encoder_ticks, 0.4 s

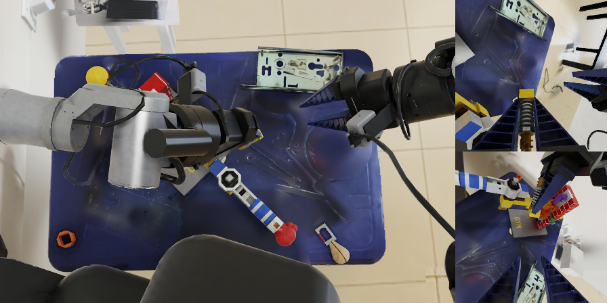R joints -63 -42 40 -56 -115 89 138, 403 -67 245, -32 76 -57, 59 63 51, 32. L joints -56 58 -55 -132 53 65 -33, 341 14 239, 36 -45 -82, 49 -65 58, 20. Camera 138 -1 1166, 18 5 -98, 28 -96 0
1335,1570,2504,1409,742,3055,3619,32,1411,2708,1425,544,2648,2784,1676,20

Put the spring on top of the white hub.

1415,1449,2460,1227,727,3036,3557,32,1369,2713,1454,577,2804,2846,1650,0
